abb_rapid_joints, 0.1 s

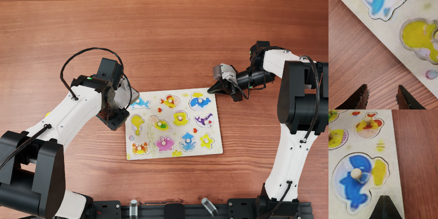R joints -3 132 81 -50 -56 -98, 373 -133 21, -6 83 -55, 100 2 -8, 0. L joints -16 95 56 -49 0 26, 273 173 60, 5 -2 -100, -67 -74 -2, 30. Camera 12 19 880, 33 0 -94, -2 -100 -1
T_ROB_R: MoveAbsJ [-3.0,132.5,81.3,-50.3,-55.8,-97.9], vmax, fine, tool0;
T_ROB_R: g_MoveTo 0.0;
T_ROB_L: MoveAbsJ [-16.3,95.0,56.4,-48.6,0.3,26.3], vmax, fine, tool0;
T_ROB_L: g_MoveTo 29.7;

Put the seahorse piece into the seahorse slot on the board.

T_ROB_R: MoveAbsJ [-2.8,133.6,79.8,-49.6,-50.1,-97.3], vmax, fine, tool0;
T_ROB_L: MoveAbsJ [-8.7,92.4,56.2,-46.9,-2.1,30.6], vmax, fine, tool0;
T_ROB_L: g_MoveTo 28.8;
